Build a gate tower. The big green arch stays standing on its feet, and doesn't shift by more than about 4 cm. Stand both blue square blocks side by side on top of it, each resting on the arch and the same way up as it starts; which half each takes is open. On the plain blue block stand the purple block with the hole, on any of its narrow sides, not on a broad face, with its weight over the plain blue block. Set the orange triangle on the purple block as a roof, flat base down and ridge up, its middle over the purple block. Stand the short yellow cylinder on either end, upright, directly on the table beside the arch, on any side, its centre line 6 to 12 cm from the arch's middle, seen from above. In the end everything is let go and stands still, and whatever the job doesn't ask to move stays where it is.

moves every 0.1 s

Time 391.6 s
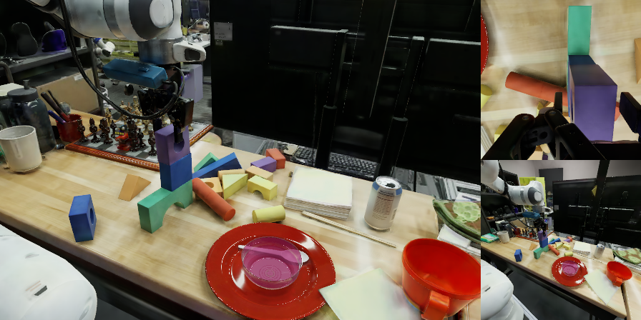C529 R460581420500600499415501553060e428493306

hold
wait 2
R500486500500499500500
R500472500500498500500
R493455496500495500500
R487450492500492500500
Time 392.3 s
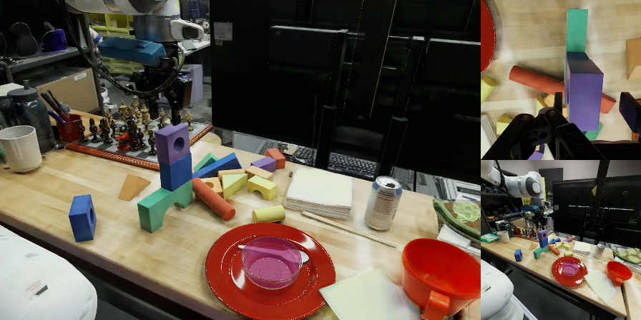C529 R460571420500600499413501550060e427493304

R477475487500493500500
R472502484500494500500
R472518486500495500500
R475518488501495500500
R478520488501495500500
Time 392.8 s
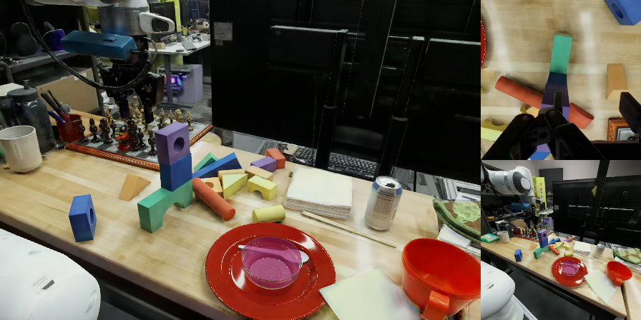C529 R445569412500600499408501539060e424495295

R482523491501495500500
R481523491501494500500
R480522490500493500500
R486516493500496500500
R487515494501495500500
